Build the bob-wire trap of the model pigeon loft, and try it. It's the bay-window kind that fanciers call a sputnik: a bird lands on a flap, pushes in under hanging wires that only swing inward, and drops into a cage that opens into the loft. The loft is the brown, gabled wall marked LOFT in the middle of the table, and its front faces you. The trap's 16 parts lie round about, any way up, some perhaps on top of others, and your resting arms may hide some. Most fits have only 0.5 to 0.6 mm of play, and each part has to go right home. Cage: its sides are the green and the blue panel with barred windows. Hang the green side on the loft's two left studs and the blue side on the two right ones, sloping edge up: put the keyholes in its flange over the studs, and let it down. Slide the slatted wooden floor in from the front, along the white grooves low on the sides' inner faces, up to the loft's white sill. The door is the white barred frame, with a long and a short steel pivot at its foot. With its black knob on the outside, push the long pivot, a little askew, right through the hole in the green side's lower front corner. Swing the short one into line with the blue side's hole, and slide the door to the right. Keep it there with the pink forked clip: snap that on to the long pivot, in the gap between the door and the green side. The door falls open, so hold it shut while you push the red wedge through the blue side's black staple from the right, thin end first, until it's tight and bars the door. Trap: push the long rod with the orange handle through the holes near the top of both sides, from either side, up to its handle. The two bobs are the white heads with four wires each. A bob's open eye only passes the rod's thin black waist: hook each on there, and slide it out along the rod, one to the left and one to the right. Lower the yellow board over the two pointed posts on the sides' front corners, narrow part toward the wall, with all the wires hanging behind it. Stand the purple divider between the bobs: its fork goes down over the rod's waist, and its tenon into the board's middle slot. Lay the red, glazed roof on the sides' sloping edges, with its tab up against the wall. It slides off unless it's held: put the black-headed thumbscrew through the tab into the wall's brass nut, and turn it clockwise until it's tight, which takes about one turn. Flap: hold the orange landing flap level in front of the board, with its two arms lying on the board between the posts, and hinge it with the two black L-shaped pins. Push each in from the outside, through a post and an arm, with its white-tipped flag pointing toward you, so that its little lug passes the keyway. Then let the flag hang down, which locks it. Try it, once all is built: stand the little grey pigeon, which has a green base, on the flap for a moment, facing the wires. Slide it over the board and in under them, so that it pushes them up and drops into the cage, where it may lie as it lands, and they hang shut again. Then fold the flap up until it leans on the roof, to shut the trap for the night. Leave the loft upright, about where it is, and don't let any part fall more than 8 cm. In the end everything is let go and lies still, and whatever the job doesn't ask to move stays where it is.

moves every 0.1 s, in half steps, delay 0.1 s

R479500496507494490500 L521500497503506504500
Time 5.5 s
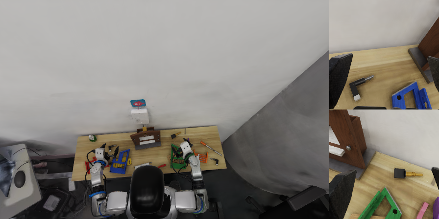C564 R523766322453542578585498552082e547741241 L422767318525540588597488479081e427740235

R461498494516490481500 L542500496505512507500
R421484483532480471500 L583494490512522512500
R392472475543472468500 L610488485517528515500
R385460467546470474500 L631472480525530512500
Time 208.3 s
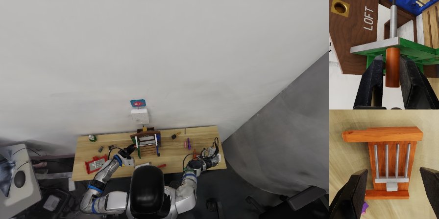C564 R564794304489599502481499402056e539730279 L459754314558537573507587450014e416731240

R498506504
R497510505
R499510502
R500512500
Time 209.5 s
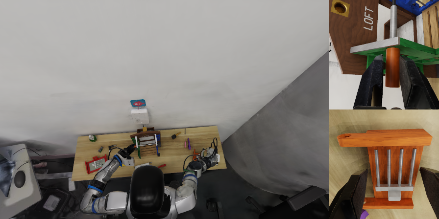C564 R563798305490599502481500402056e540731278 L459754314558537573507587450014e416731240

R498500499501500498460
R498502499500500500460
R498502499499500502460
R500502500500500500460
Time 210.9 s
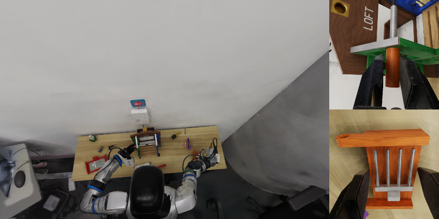C564 R563798305490600503482501402058e539731278 L459754314558537573507587450014e416731240

R506496501
R504498502
hold
hold
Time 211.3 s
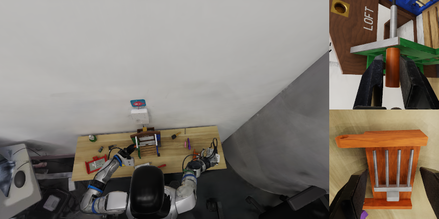C564 R563798305491600503481501402056e539731278 L459754314558537573507587450014e416731240

R502482501499500502500
R504468500
R504454500500500504500
R502452501
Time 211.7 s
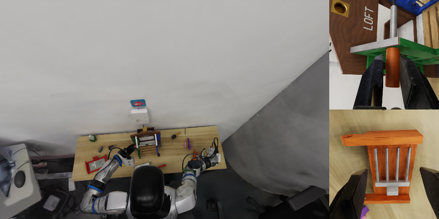C564 R564793304491600501481499402056e539730279 L459754314558537573507587450014e416731240

R501452503502498505500
R502456501
R501472503
R501486503
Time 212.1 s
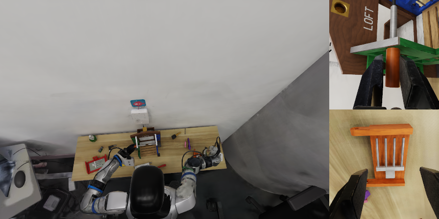C564 R565786304488599501482498402056e538728282 L459754314558537573507587450014e416731240

R497496505
R499496506
R498496508
R498496508
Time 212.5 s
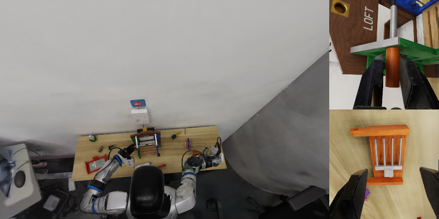C564 R565786304488599501482499402056e537727282 L459754314558537573507587450014e416731240

R499498506
R498498504
hold
hold
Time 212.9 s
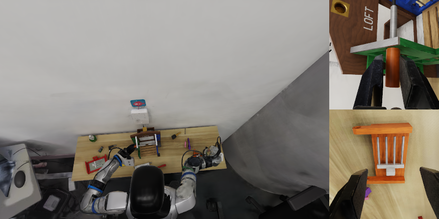C564 R564785305488599502482500402056e537727282 L459754314558537573507587450014e416731240

hold
hold
R502500492493500492500
R503500486487502480500
R496482489487504464500
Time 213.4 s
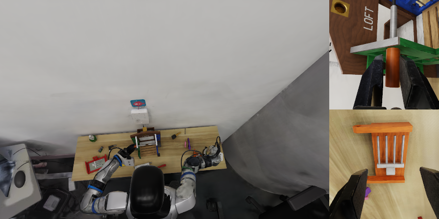C564 R563786304493600498483497402056e531728283 L459754314558537573507587450014e416731240

R490466497490504453500
R485460504497502461500
R503456508504504466500
R502472505503502481500
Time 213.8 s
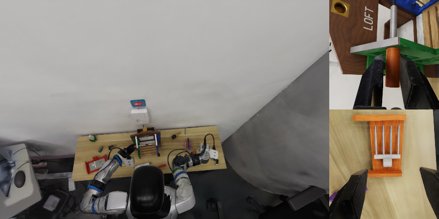C564 R559781305512599497482499402056e521729284 L459754314558537573507587450014e416731240

R504486500501502489500
R510494498
R505498498
R504498497
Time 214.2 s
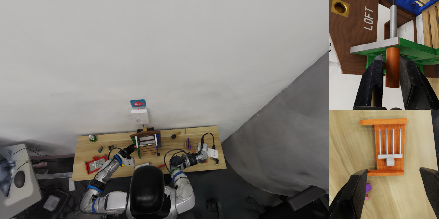C564 R559779306516599498481501402056e518729283 L459754314558537573507587450014e416731240

hold
hold
hold
hold
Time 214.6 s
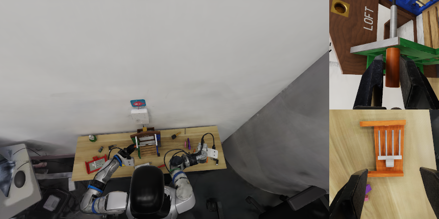C564 R560779305516599497481500402056e518729283 L459754314558537573507587450014e416731240

hold
R504524500
R506544501501498503500
R504542500
R507534499
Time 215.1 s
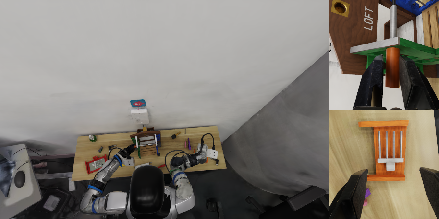C564 R560784305516599498482500402056e519730282 L459754314558537573507587450014e416731240

R507534499
R508534497
R508530497502500501500
R506524496
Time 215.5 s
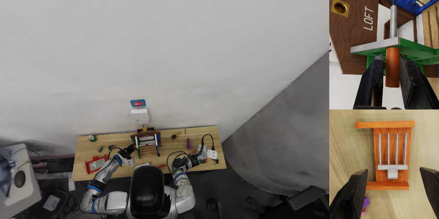C564 R561790306515599499483501401056e522732281 L459754314558537573507587450014e416731240

R506520496
R504518496
R504520496
R507520495
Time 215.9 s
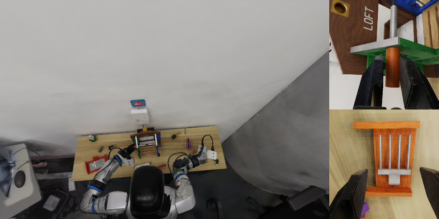C564 R561793306515599500483502401056e523733280 L459754314558537573507587450014e416731240

R505516494
R504510493
R504506493
R504504493
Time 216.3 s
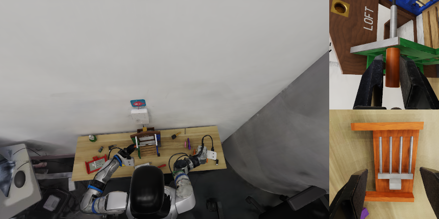C564 R561794306515599500483502401056e524734279 L459754314558537573507587450014e416731240

R504504493
R503502495
R503502495
hold
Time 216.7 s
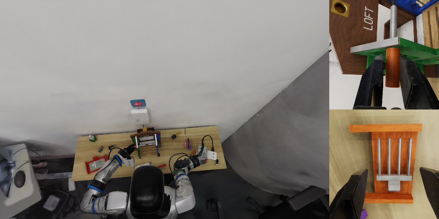C564 R562794306515599499483502402056e524734279 L459754314558537573507587450014e416731240

hold
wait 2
R500502500499502502500
R502502501
R502508501
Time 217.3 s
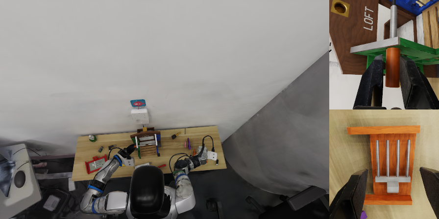C564 R562794305515599499482502402056e524734279 L459754314558537573507587450014e416731240

R502514501
R503512499
R502512501
R504512502
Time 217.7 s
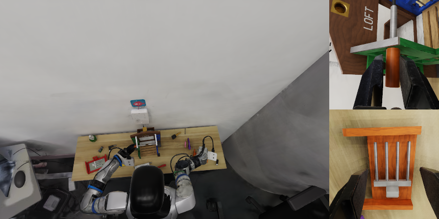C564 R562796305514599498482501402056e526734279 L459754314558537573507587450014e416731240

R504512500
R504506502
hold
hold
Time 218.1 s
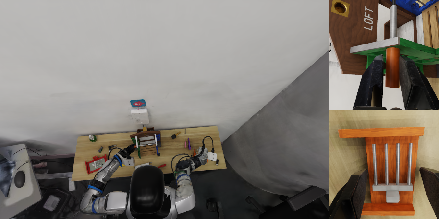C564 R562798305514599498481501402056e526734278 L459754314558537573507587450014e416731240

hold
hold
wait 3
R500500500500500500460
R500500500500500500460
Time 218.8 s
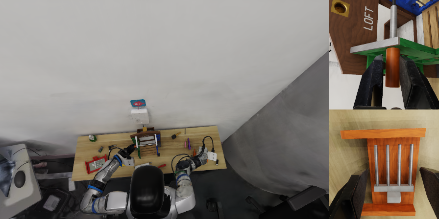C564 R563798305514599498482501402051e527734279 L459754314558537573507587450014e416731240

R500500500499500502460
R500500500499500502460
R500500500500500500460
hold
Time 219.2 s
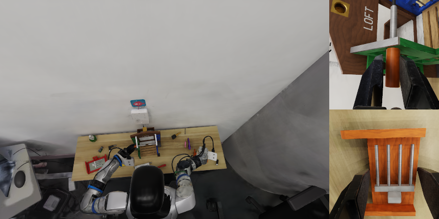C564 R563798305514599499482501402051e527734279 L459754314558537573507587450014e416731240

hold
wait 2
R498500499
R498498499
R498498499500500500514
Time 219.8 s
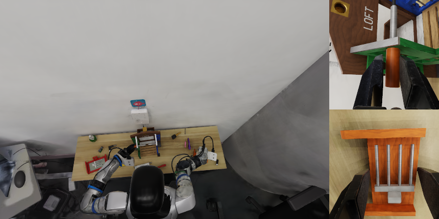C564 R563798305514599498482501402051e527734279 L459754314558537573507587450014e416731240

R500498500500500500506
hold
hold
hold
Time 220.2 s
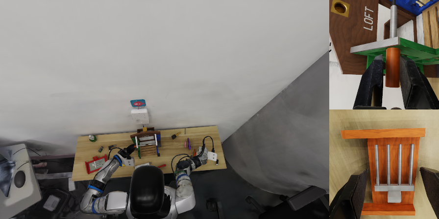C564 R563798305515599499482501402056e526734279 L459754314558537573507587450014e416731240

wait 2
R497484501
R495468502
R494454499
R489452499
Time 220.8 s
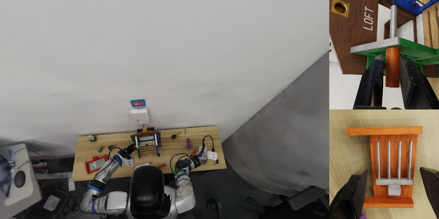C564 R562792305515599498482500402056e524733280 L459754314558537573507587450014e416731240

R491454500
R493458501
R496474500
R497488501
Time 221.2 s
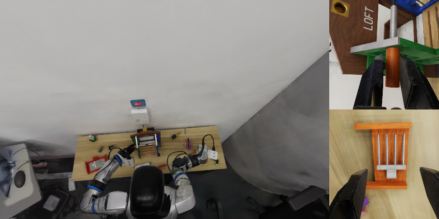C564 R561786305515599497482500402056e521731281 L459754314558537573507587450014e416731240

R496498503
R496498504
R497498505
R497498505
R497500505
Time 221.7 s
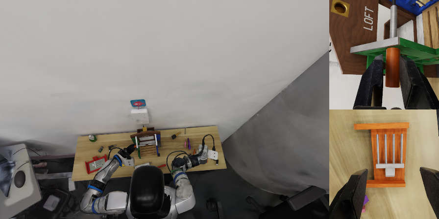C564 R561786305515599498482500402056e521731282 L459754314558537573507587450014e416731240

hold
hold
hold
R504496496500500509500
R511492492500502518500
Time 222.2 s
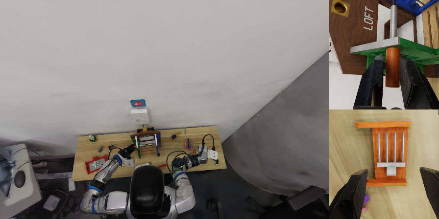C564 R562785305512599498481501402056e524730283 L459754314558537573507587450014e416731240

R513482493503500530500
R510478494504498538500
R513472497508498533500
R499478502508494529500
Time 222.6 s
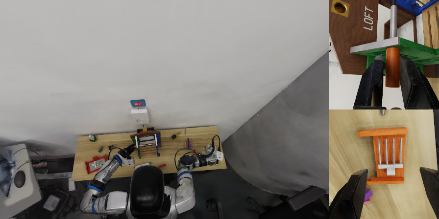C564 R566780304495600502480500402056e532727284 L459754314558537573507587450014e416731240

R497488501505496516500
R497496501503496508500
R496502500
hold
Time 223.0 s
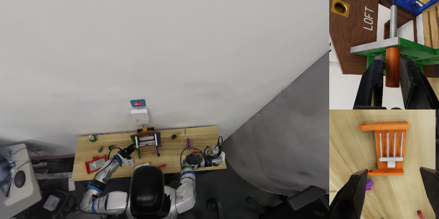C564 R565779305489599503482501402056e535725285 L459754314558537573507587450014e416731240

hold
hold
hold
hold
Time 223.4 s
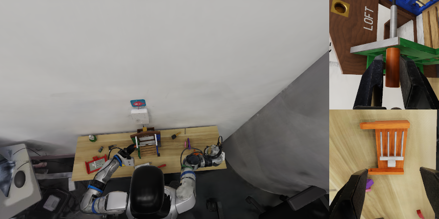C564 R565779305489599503482501402056e536725284 L459754314558537573507587450014e416731240

hold
R498522499497500501500
R496542498
R497538501
R498532504496498498500
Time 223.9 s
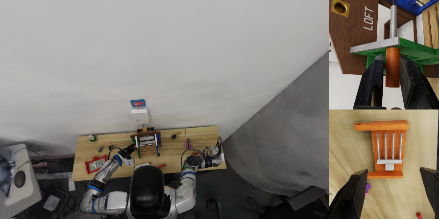C564 R564785304488599502482500402056e537727283 L459754314558537573507587450014e416731240

R496530503
R498532499494498499500
R501526498
R500522500
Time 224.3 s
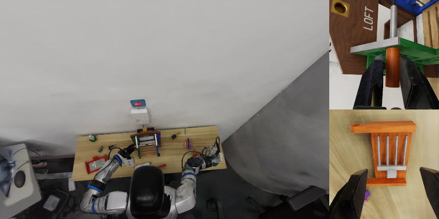C564 R563790305487599501483499401056e538729281 L459754314558537573507587450014e416731240

R501520498
R501518498
R502518496
R502518496
